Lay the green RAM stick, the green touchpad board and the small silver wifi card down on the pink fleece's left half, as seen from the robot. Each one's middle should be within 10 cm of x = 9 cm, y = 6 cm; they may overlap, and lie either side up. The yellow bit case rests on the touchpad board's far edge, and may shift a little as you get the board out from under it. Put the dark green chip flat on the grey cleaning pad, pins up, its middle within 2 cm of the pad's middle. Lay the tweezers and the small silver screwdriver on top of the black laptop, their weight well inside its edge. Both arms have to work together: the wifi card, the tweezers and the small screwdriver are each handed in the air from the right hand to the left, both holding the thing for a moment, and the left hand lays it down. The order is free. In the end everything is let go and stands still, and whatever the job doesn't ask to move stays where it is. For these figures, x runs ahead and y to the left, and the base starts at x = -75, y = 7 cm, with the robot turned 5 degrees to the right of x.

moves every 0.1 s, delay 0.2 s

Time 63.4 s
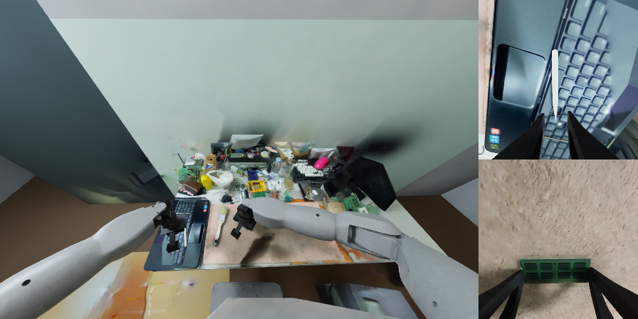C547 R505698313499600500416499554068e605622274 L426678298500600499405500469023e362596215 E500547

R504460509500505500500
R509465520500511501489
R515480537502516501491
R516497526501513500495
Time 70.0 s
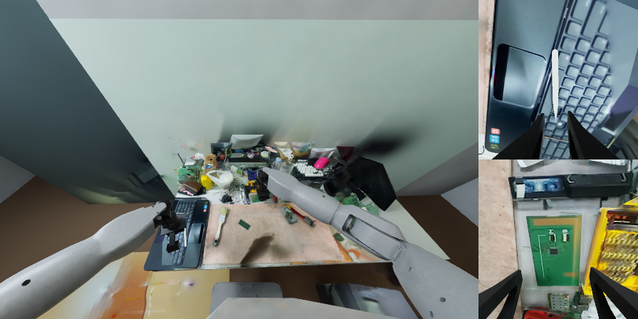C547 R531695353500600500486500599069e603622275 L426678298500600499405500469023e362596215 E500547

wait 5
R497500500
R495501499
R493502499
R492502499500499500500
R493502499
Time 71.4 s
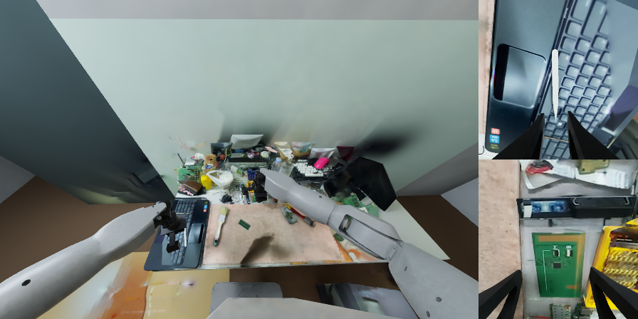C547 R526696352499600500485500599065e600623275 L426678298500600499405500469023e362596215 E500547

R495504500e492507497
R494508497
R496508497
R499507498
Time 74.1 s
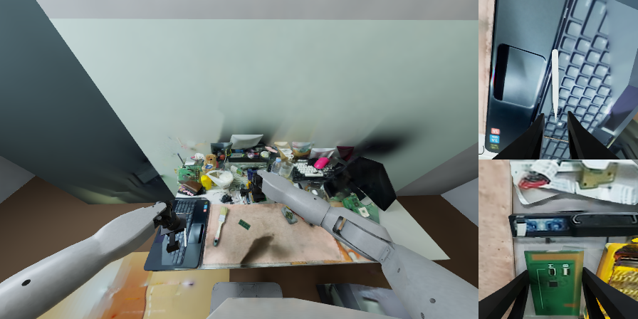C547 R524699352499600500484500599053e598625274 L426678298500600499405500469023e362596215 E500547

R487471474500494500490
R485485472501493500490
R484497466500493500490
R490501474498495500490
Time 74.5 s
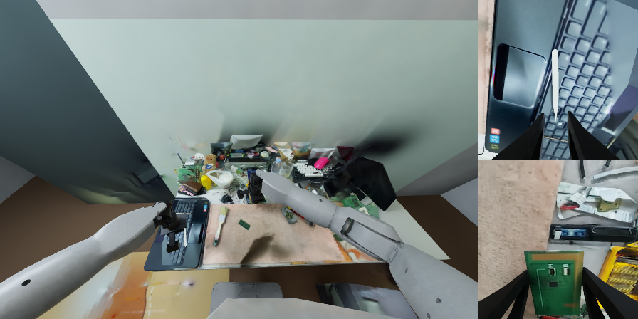C547 R518689343499600502475498597053e602624273 L426678298500600499405500469023e362596215 E500547

R491501473498495500490
R488498472499494499490
R484496466500493500490
R489497477499496500490
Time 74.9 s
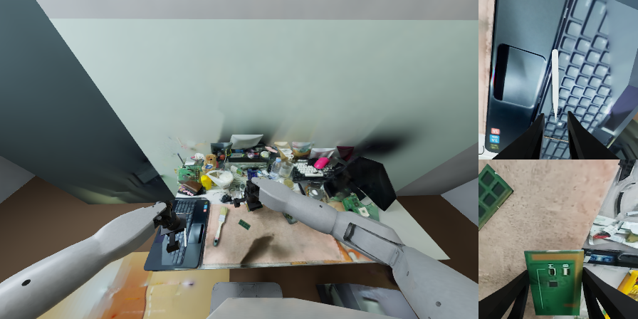C547 R514691332500600500469500595053e603625272 L426678298500600499405500469023e362596215 E500547

R488497477499496500490
R487498472500494500490
R482498464499492500490
R488498473498495500490
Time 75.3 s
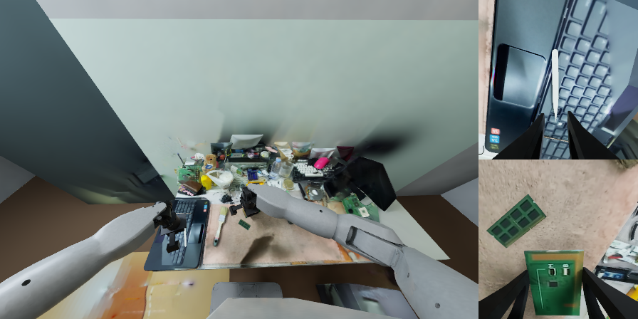C547 R509690324500600501462499592053e603626270 L426678298500600499405500469023e362596215 E500547

R488497477499496500490
R486496474500494500490
R482497465499492500490
R487497476499495500490
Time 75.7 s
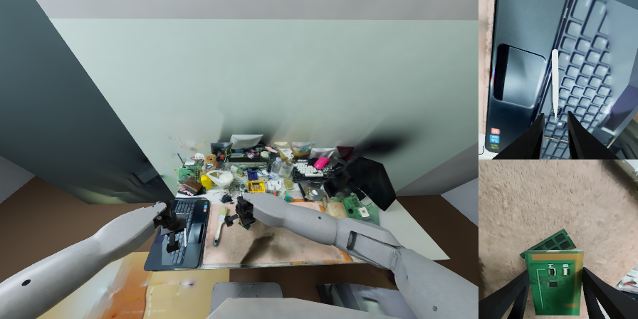C547 R504690313500600500454500589053e602627269 L426678298500600499405500469023e362596215 E500547

R487496478500496500490
R486496473500495500490
R482497464499493500490
R486496475499495500490
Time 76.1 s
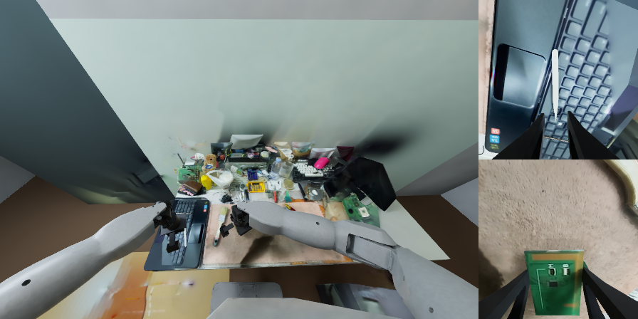C547 R499690303500600501447499585053e600629269 L426678298500600499405500469023e362596215 E500547

R489502481499496500490
R492508485500497500490
R493510483500496500490
R493509483499497500490
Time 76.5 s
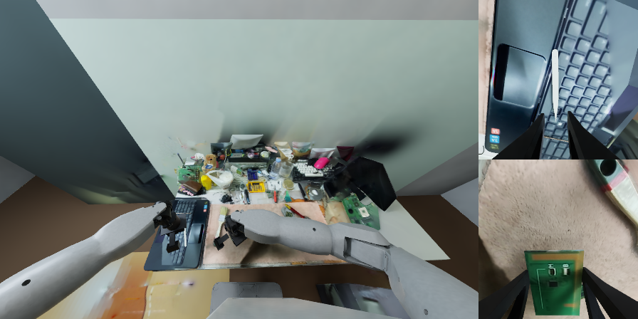C547 R493691295500600501442499581053e598630268 L426678298500600499405500469023e362596215 E500547

R494505488
R496505495
R500507500
R502508501
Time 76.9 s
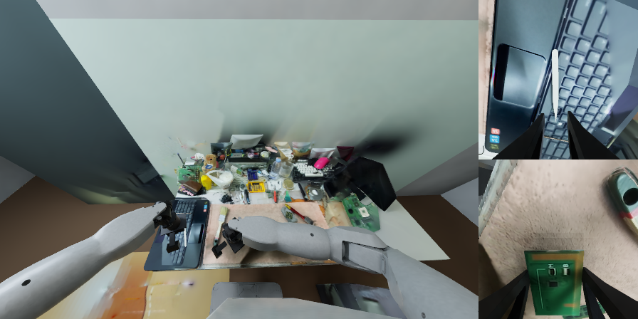C547 R491694289499600500439500579053e597632266 L426678298500600499405500469023e362596215 E500547

R501507499e498507491
R500507498e497507490
R500508497
R500505497
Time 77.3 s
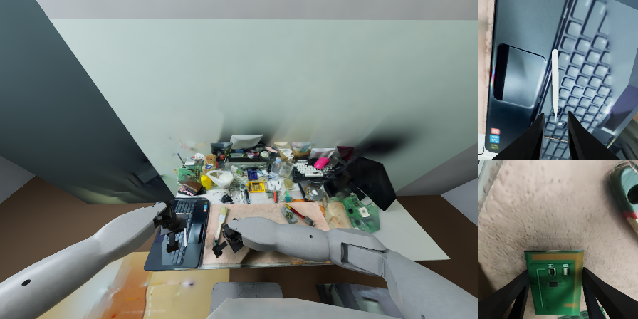C547 R491697291499600501440499580053e596633264 L426678298500600499405500469023e362596215 E500547

R501502499
hold
hold
hold
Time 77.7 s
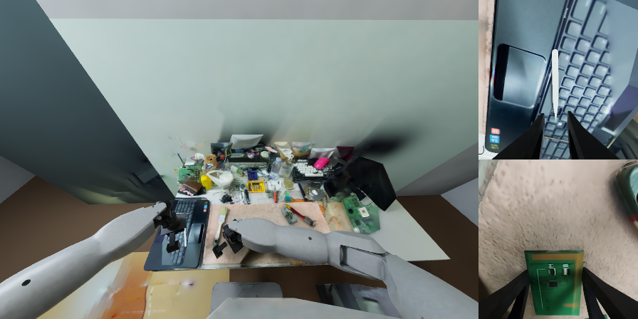C547 R491699290499600500440499580053e596634263 L426678298500600499405500469023e362596215 E500547

hold
R500500500500500500516
R500501500500500500516
R504481505500501500510
R510461511500502500500
R516466522501504501490
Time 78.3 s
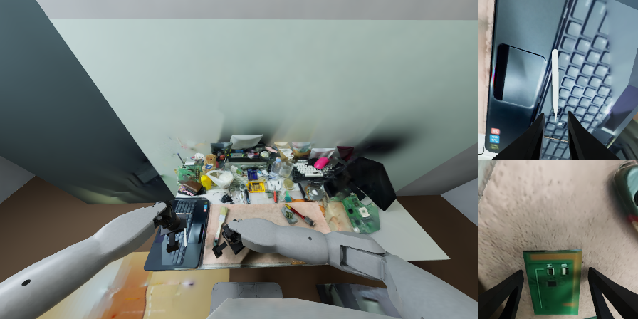C547 R492698289500600499439501580067e597633264 L426678298500600499405500469023e362596215 E500547

R523482537502507501491
R529498535501507499500
R523503519499505498500
R520502517499504499492
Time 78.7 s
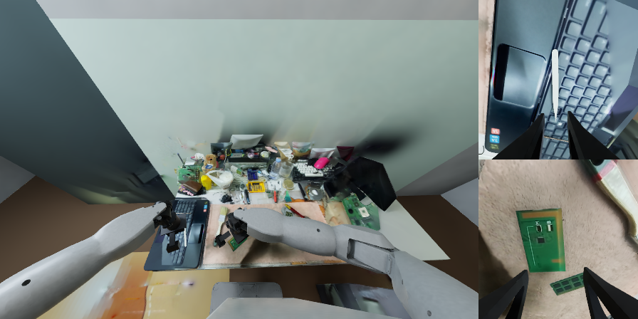C547 R498687301498600501445498584056e601630266 L426678298500600499405500469023e362596215 E500547

R521499525500505500492
R525497531500506500495
R522500522500505499500
R522500523500505499492
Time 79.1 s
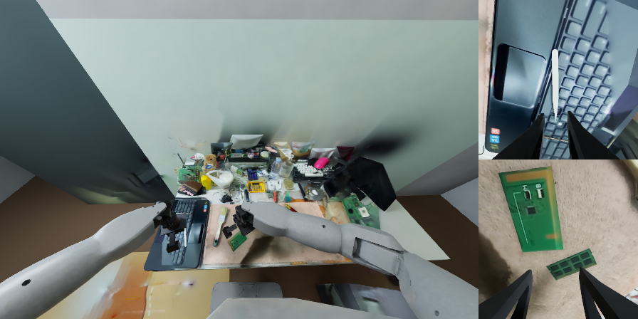C547 R505688307499600499450500586048e605628266 L426678298500600499405500469023e362596215 E500547

R522498526500505500492
R525498530500506500500
R520498523501505500500
R521499522500505499492
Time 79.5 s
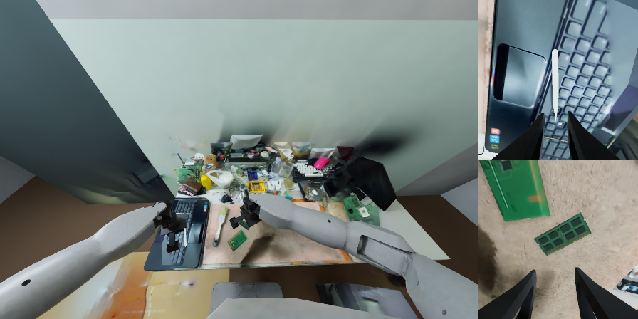C547 R513688316499600499455500590040e609626266 L426678298500600499405500469023e362596215 E500547

R522498524499505500492
R525498530500506500500
R519497523501505500500
R521498523500505499493e508490507
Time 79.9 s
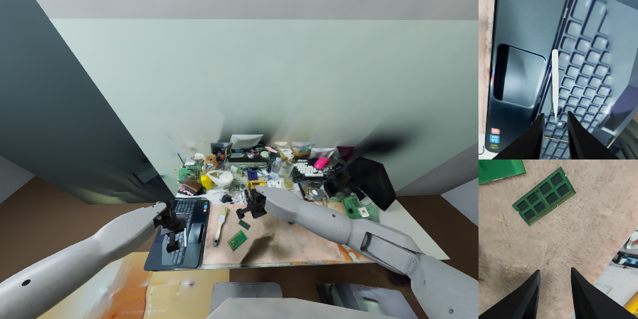C547 R521688325499600499461500592031e612624267 L426678298500600499405500469023e362596215 E500547

R522498525499505500493e507489508
R526497532500506499495
R520496526501505499500
R520497524501505499492
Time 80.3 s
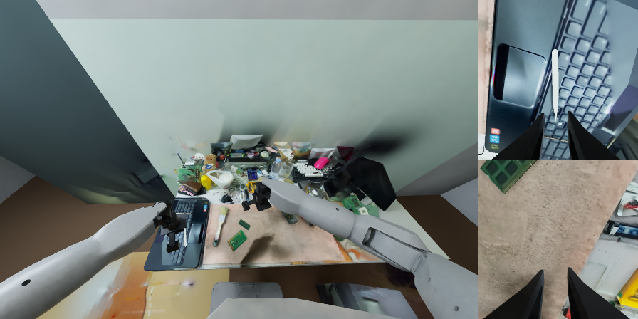C547 R530687336500600499469501595024e614621269 L426678298500600499405500469023e362596215 E500547

R521497525500505500492
R526498529500506500500
R518499521500504500500
R519497522501504500494
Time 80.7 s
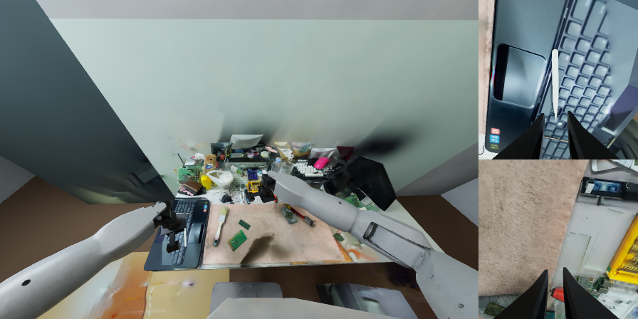C547 R536687343500600499474501597015e615619270 L426678298500600499405500469023e362596215 E500547

R519497524500505500494
R520497524500505500500
R517502522500504500500
R512506516500503501500e499495506
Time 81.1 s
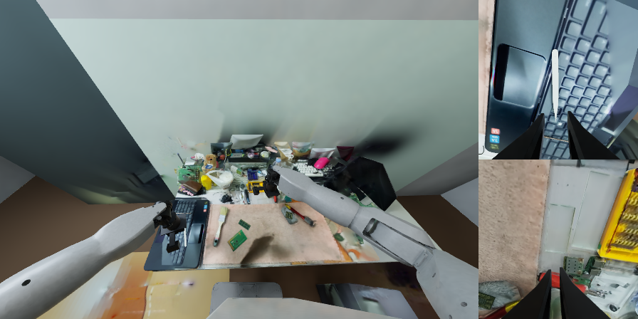C547 R544687352500600499480501598009e615618271 L426678298500600499405500469023e362596215 E500547

R510509512e499496505
R506505507500502500500
R503505505
R499506502
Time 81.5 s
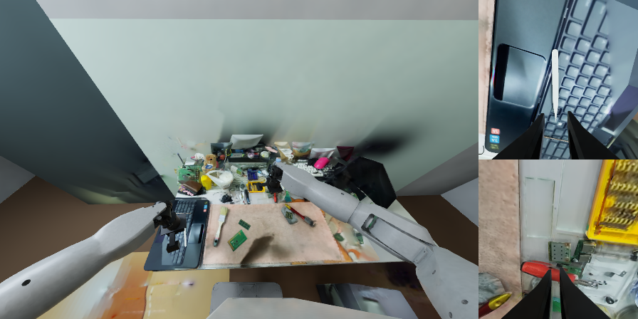C547 R549689356500600499483501598009e615617273 L426678298500600499405500469023e362596215 E500547

R499508501
R499508501
R499507501
R499507500
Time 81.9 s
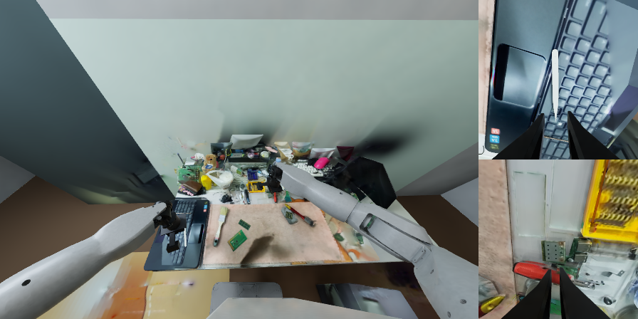C547 R549691358500600500484499599009e614617273 L426678298500600499405500469023e362596215 E500547

R499507499
R499504499
hold
hold
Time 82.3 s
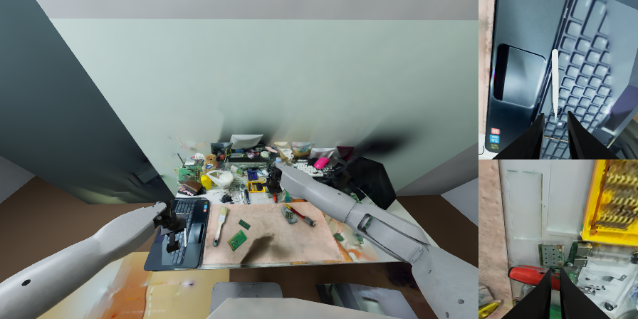C547 R549693358500600500484500599009e613618273 L426678298500600499405500469023e362596215 E500547

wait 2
R498504497
R497510494500502500500
R497514493
R498515495
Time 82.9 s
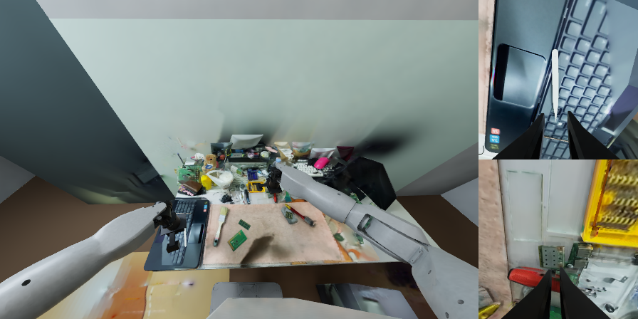C547 R548695357499600501484499599009e613619272 L426678298500600499405500469023e362596215 E500547

R500512498
R501509500
R501507500
R501507500
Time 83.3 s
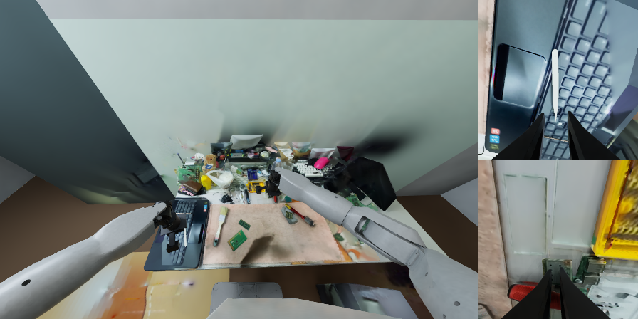C547 R548698356499600500485500599009e611620272 L426678298500600499405500469023e362596215 E500547

R500507498
R499508496
R497508494
R495509492
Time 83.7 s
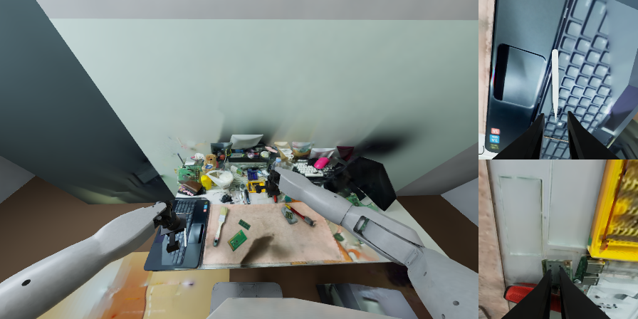C547 R547698357499600501485499599009e611620272 L426678298500600499405500469023e362596215 E500547

R493509489
R491508486
R490508485
R490509485
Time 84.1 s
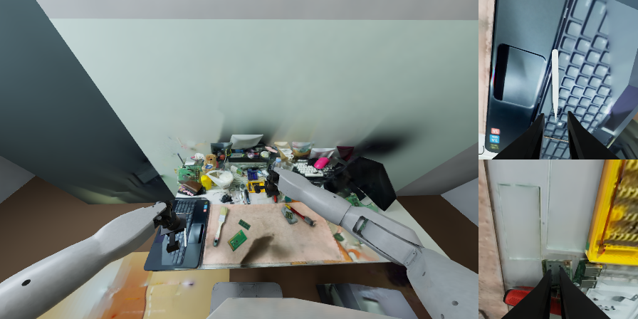C547 R545699356499600502486498599009e610621272 L426678298500600499405500469023e362596215 E500547

R492508487
R493508488
R496508489
R499508491
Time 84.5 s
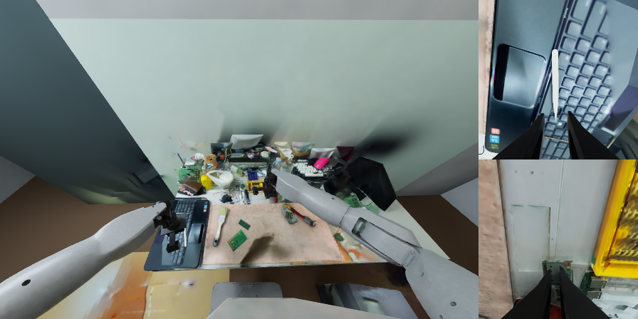C547 R542699354499600502485498599009e610622271 L426678298500600499405500469023e362596215 E500547

R500498492
R500488492
R502486497499500499540
R504485507500500499540
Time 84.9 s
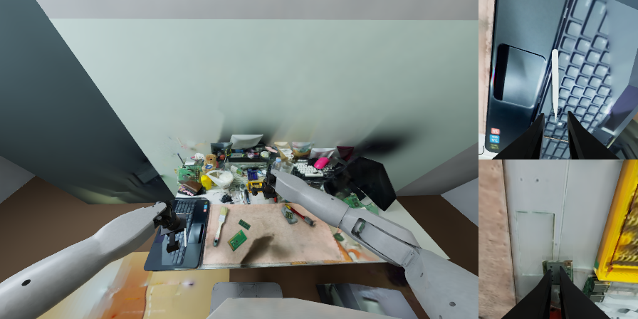C547 R541698352499600500485500599009e610622271 L426678298500600499405500469023e362596215 E500547

R504492507500500499530
R503495506501500500510
R502498502
R502499501
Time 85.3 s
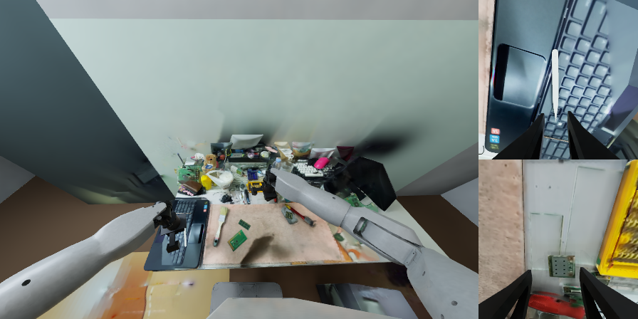C547 R541695353499600500484500599051e611620272 L426678298500600499405500469023e362596215 E500547

R500500500
R500500500
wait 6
R500503500500499500500
R501506500500498500500
R501506500
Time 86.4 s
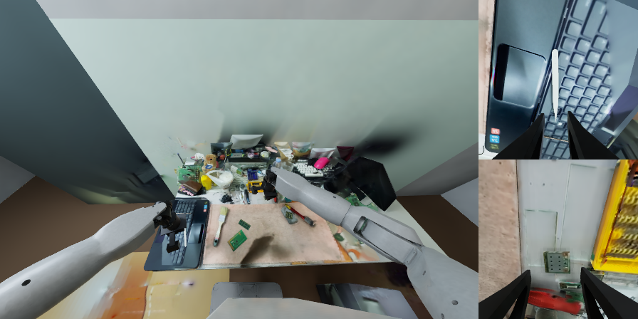C547 R541695353499600500484499599051e611620272 L426678298500600499405500469023e362596215 E500547

R502508499500499500500
R501509498
R500509498499499500500
R499508498
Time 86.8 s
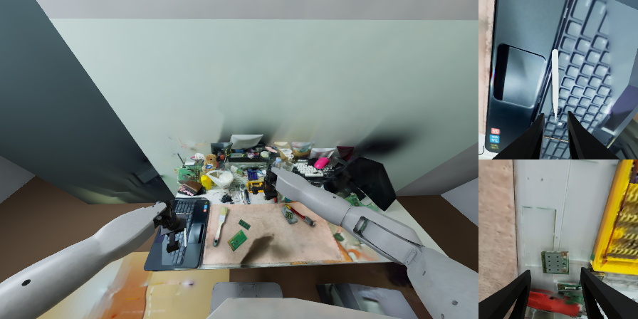C547 R542697354499600501483499599051e610621272 L426678298500600499405500469023e362596215 E500547

R498507499
R499506500
R500507499
R499506499
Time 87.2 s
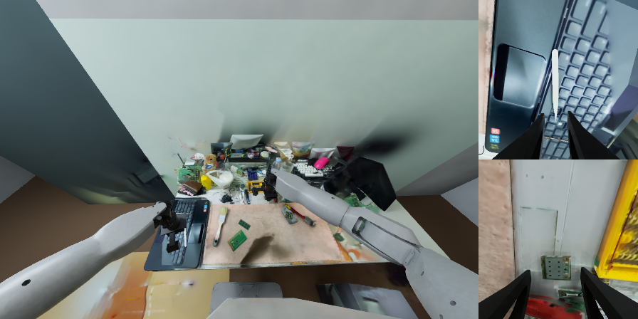C547 R542699354499600500482500598051e610621272 L426678298500600499405500469023e362596215 E500547

R499506498
R498506499
R499506499
R500500500
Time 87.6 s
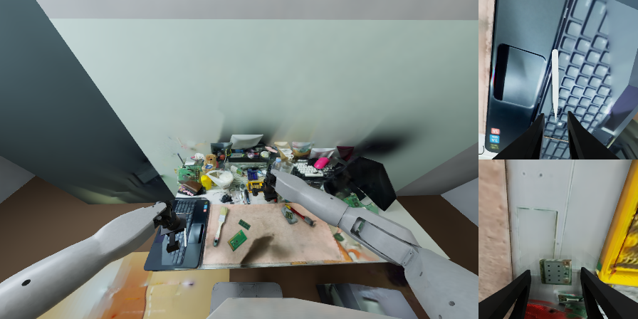C547 R542700354499600500482500598051e609622272 L426678298500600499405500469023e362596215 E500547

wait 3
L500500501
R499502500 L500500502
R499501500500500500465
R499501500500500500465
